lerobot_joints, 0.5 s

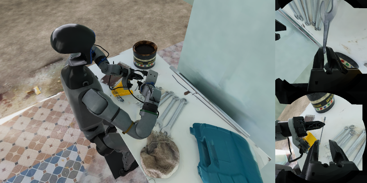R joints -42 -48 14 -18 98 71 -9, 268 -42 107, 29 73 -62, 68 -61 -40, 26. L joints -59 53 -84 -35 69 42 -57, 307 32 73, 77 -30 -56, -19 73 -65, 8. Camera -66 -517 783, 34 53 -78, 84 -54 0
{"right_j1.pos": -41.6, "right_j2.pos": -47.5, "right_j3.pos": 14.2, "right_j4.pos": -17.8, "right_j5.pos": 98.0, "right_j6.pos": 70.7, "right_j7.pos": -8.7, "right_grip.pos": 31, "left_j1.pos": -58.8, "left_j2.pos": 53.3, "left_j3.pos": -83.6, "left_j4.pos": -35.1, "left_j5.pos": 68.8, "left_j6.pos": 42.2, "left_j7.pos": -57.0, "left_grip.pos": 10}

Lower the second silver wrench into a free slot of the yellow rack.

{"right_j1.pos": -44.3, "right_j2.pos": -43.8, "right_j3.pos": 17.1, "right_j4.pos": -15.8, "right_j5.pos": 98.8, "right_j6.pos": 70.0, "right_j7.pos": -12.0, "right_grip.pos": 30, "left_j1.pos": -50.6, "left_j2.pos": 53.4, "left_j3.pos": -82.3, "left_j4.pos": -37.1, "left_j5.pos": 79.3, "left_j6.pos": 49.7, "left_j7.pos": -52.9, "left_grip.pos": 0}
